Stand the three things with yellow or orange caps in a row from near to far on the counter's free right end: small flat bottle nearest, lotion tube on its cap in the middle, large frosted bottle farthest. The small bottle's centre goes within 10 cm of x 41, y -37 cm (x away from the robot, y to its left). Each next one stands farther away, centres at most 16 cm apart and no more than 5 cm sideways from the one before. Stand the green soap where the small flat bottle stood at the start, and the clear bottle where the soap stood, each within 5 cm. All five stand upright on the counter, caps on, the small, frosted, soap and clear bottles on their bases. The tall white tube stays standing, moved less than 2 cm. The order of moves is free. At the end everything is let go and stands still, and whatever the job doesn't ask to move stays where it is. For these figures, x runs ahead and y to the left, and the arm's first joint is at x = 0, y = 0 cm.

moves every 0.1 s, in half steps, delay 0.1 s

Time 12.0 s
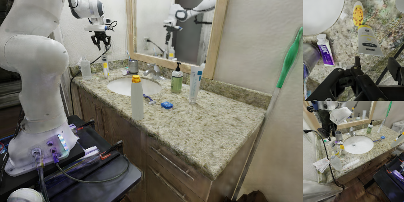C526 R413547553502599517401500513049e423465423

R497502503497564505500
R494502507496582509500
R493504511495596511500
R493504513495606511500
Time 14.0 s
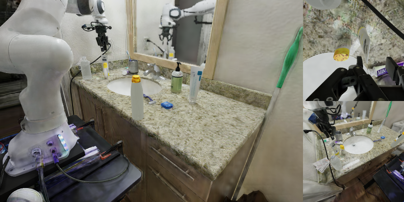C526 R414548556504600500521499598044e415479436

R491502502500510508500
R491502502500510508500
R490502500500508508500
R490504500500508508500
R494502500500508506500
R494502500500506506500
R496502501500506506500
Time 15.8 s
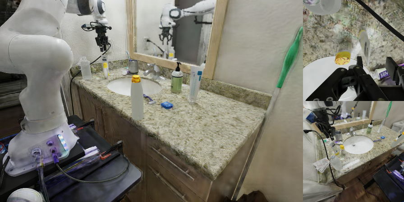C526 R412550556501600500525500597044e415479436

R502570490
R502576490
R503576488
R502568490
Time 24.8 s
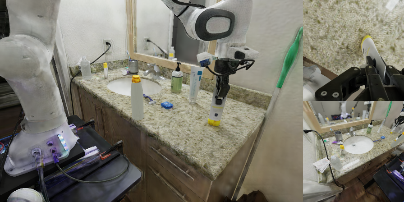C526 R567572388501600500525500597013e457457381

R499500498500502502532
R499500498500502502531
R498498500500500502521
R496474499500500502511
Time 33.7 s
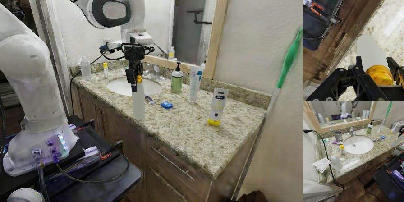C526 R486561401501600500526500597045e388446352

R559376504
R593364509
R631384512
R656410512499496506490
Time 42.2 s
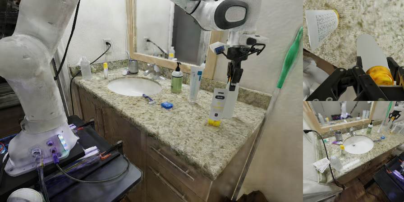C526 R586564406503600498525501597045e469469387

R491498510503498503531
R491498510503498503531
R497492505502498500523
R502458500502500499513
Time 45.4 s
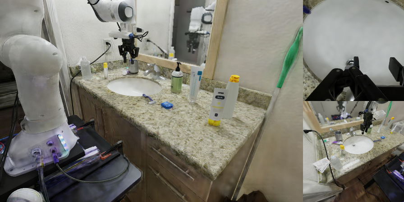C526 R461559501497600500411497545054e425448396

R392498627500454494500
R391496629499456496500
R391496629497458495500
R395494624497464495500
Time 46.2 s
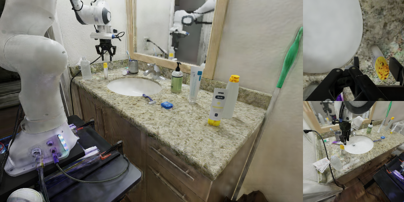C526 R420562532496600500400496506054e424459416

R478486564498494493500
R499484543498500493500
R514482528498502493500
R522480520498504491500
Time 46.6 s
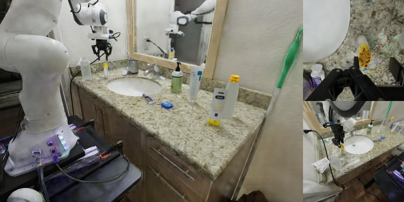C526 R415563539496600500400496502054e423464422

R523478514498504491500
R522478512498504491500
R520478509498504491500
R520478509498504491500
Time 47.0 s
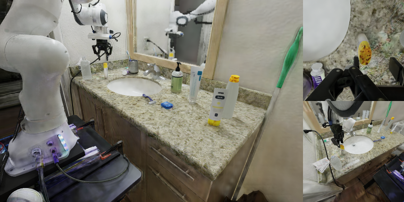C526 R415563539496600500400496502054e424465423

R518478509498504491500
R518478509498504491500
R518480509498504491500
R518480509498504491500
R518480509498504491500
R518480509498504491500
R520480509498504491500
R516482508498504493500
R511488507
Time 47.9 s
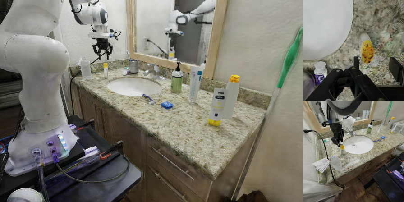C526 R417561540498600499400498503054e423465423

R507494506
R505496505
R505496503
R505496503
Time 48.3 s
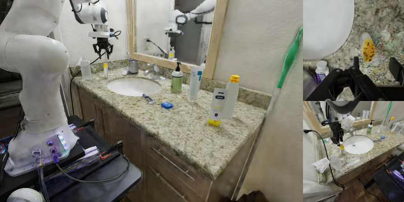C526 R417561540498600499400498503054e424465424

R505494503
R505494503
R505494503
R506494501
R506496501
R504496501
R504496501
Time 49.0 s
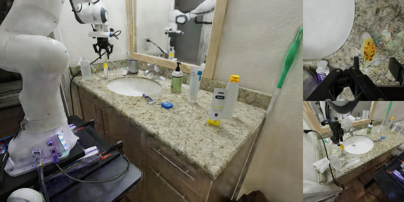C526 R417560540499600499400499503054e423465424

R504496501
R504496501
hold
hold
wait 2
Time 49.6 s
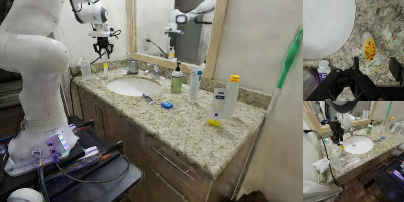C526 R417560540499600499400499504054e423466424

hold
R498518501500510500500
R496536501500518500500
R494560500500524500500
R495580503502528499500
R497586503504520499500
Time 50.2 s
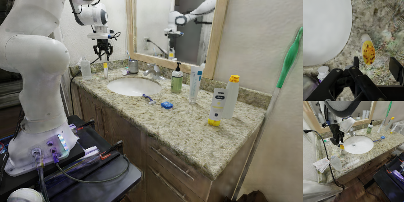C526 R416566540499600497401499515054e424468426

R500586500504512499500
R503572497504506499500
R505558495
R505540495
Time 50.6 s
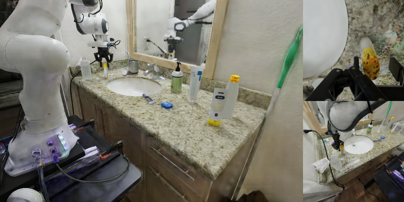C526 R416579540499600497402499520054e424471429

R505528497
R505516497
R503508497
R503504497
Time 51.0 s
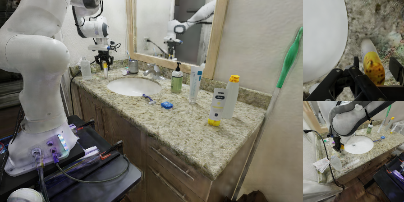C526 R416581540499600497402499520054e424473430

R503504497
R505504495
R505504495
R505504495504500499460
R505506495504500499460
R505506495504500499460
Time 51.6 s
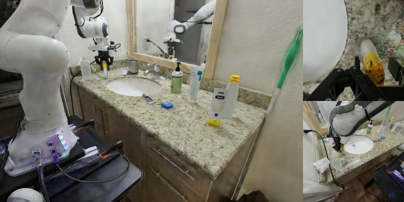C526 R416581540499600497402499520041e424473430

R505506495504500499460
R505506495504500499470
R503506497504500499476
R503506495504500499476
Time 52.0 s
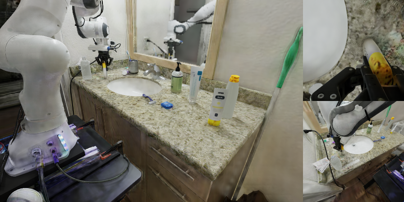C526 R416581541499600498402499520024e424473430

R504506491502500499476
R502506490
R502506490
R502506490
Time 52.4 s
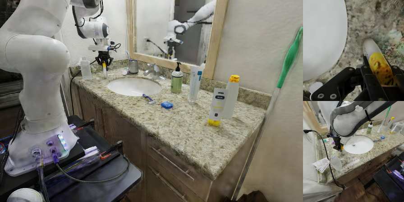C526 R416581541499600498402499520024e424472430

R502506490
R502506490
R502506490
R502506490
R504482491
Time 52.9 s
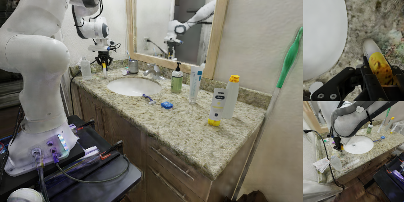C526 R416581541499600500402499520024e424471429

R504458491
R511426482
R517396475
R542378438
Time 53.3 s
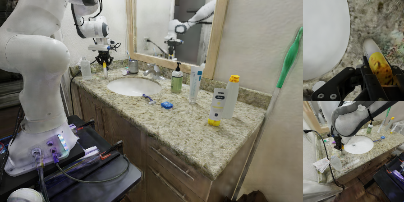C526 R418578540501600500402501520024e424468426

R566372401
R587392365499496506490
R598412341499494506490
R599440329499494506490
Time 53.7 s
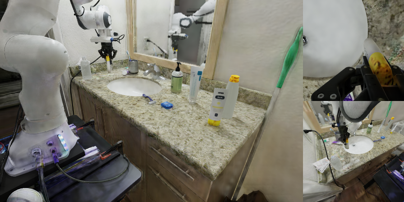C526 R431565527502600499402502522024e424458414

R596460330500494506490
R593478336503494505490
R594486340505494505490
R594490346505492503490
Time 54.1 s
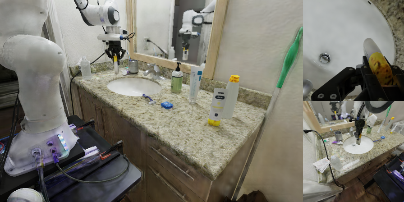C526 R449563502501600497403501523024e423448398

R596490349505492503490
R594486355506492501490
R595484359508492502490
R597482361508492502490
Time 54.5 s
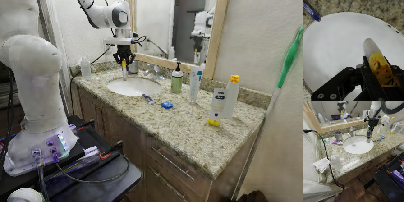C526 R466566477500600496403501523024e420444385

R600480364508492502490
R601476367508492502490
R604474372508492502490
R606470374508492502490
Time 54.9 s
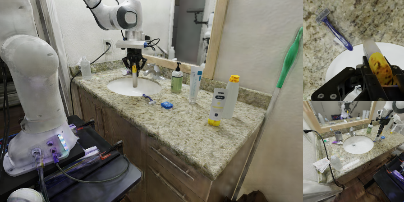C526 R483567453500600496403500522024e417442377

R607466376508492500490
R611462377506492500490
R614458376506492500490
R617456373504492499490
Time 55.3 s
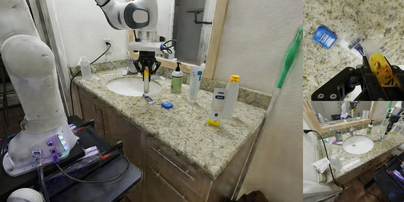C526 R500565432499600498403499523024e417442371

R617454369502490499490
R622452368500490498490
R626452369498490500490
R628460367498490500490
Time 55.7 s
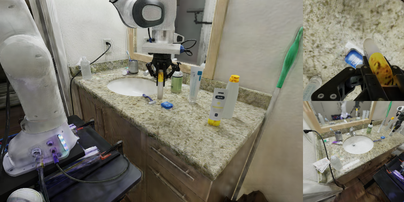C526 R515562409500600500403500524024e419442368

R634472367498490501490
R638492368498490501490
R640510368495490503490
R632530385497490503490
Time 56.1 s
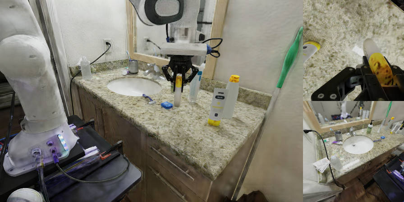C526 R533562384501600499403501523024e427443368

R625548404499490504490
R604564439501492502490
R586576468502492500490
R565570494502492500490
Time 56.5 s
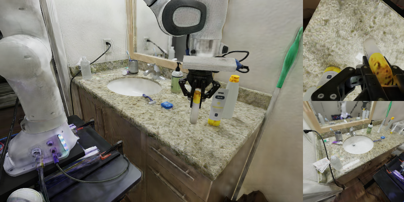C526 R542571371499600498403500523024e438446371

R553558509502490499490
R546536516504492499490
R543520519507492498490
R540510520507492498490
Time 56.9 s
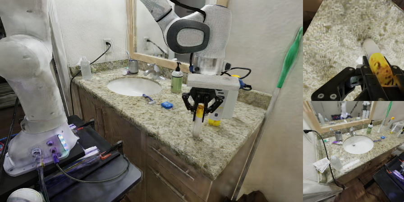C526 R543581370498600496403499523024e445449374

R540506522507492498490
R538500522507492498490
R536500521507492498490
R536500521507492498490
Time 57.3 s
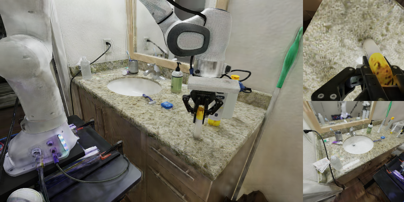C526 R544582370498600497403499522024e447450375

R536500521507492498490
R534500521505494497490
R534500521505494497490
R534500521504494499490
R532500520506494500490
R532500520506494500490
R532500520506494500490
R532500520504494499490
R532500520504494499490
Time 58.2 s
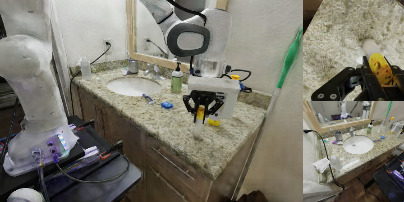C526 R544582370499600497402500522024e447450375

R531500516504494499490
R527500515504494499490
R524500512504494499490
R524500512504496499490
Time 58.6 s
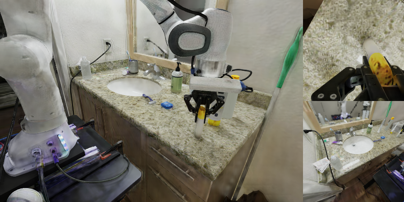C526 R545582371499600498402500522024e447450375

R524500512504496499490
R524500512504496499490
R522500512504494499490
R522500512504494499490
R522500512504494501490
R521500514
R521500514
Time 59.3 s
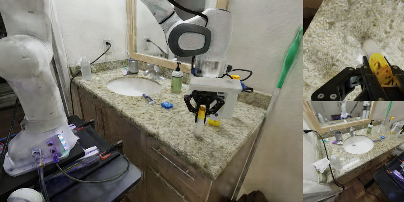C526 R545582371499600498402500521024e448450375

R521500514
R522500512
R522500512502496500530
R518498511502496500530
R514498510502498500530
R513496507502498500521
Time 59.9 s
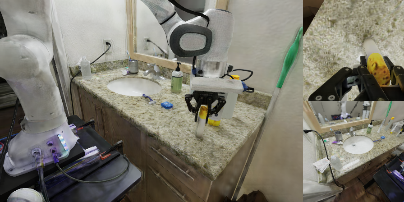C526 R546583371499600498402500520043e448451375

R515470508502498499511
R515444508
R512408511
R505378514504496501500
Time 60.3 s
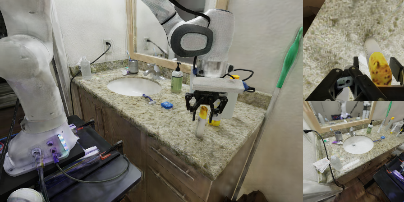C526 R548581372500600498402500520054e447450375

R494354542502492500500
R482344570500488500500
R471352606498484500500
R464364633498482500500
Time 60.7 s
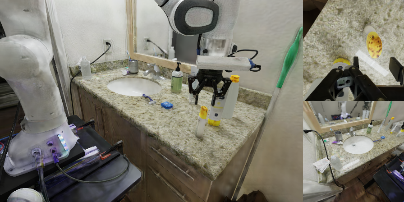C526 R547560383500600501401500513054e439447373

R464386652496480501500
R467404657496478501500
R473424658494478500500
R479436658494476500500
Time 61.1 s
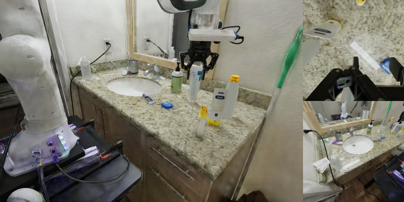C526 R543549405499600502400499502054e433445374

R483442659492476500500
R489448660492476500500
R496458664492476500500
R502466665492476498500
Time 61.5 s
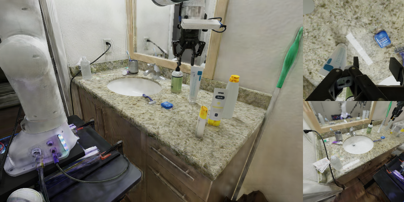C526 R538542434499600502401500486054e435446381

R509480669492476498500
R513490670492478500500
R516496667492480500500
R519500663492484500500
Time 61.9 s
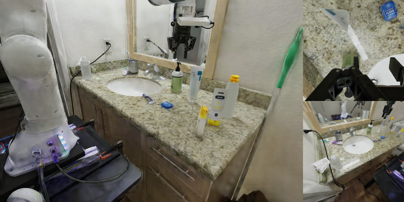C526 R537542460499600502404500473054e441451390

R520498643492488498500
R520496627492492498500
R519492596492496498500
R519488573494498499500
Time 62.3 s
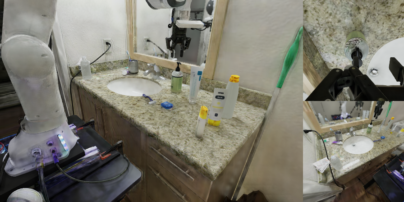C526 R537544477498600502405499468054e447457398

R518484542495500497500
R515480522495502497500
R510478509493502496500
R505478503493502496500
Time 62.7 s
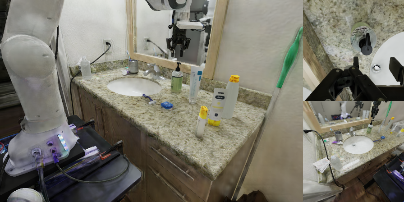C526 R538545482498600502406499467054e450460402

R503478503495502497500
R503480503495504497500
R503482503495504497500
R503482503495504497500
R503482503495502497500
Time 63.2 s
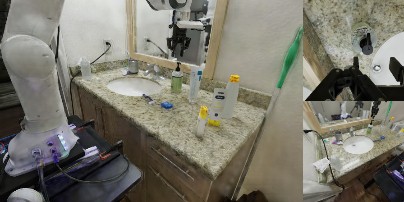C526 R539544482498600502406499467054e450461402

R503482503495502497500
R503482503495502497500
R503482503495502497500
R503482503495502497500
R501484502
R501490504
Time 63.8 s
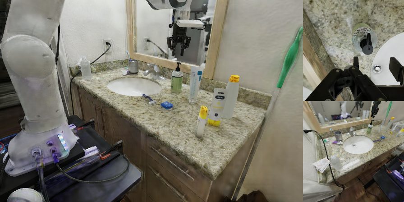C526 R539542482500600500405500467054e450461402

R500496502
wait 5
R505516497500498500500
R508532494500494500500
R510558492500492500500
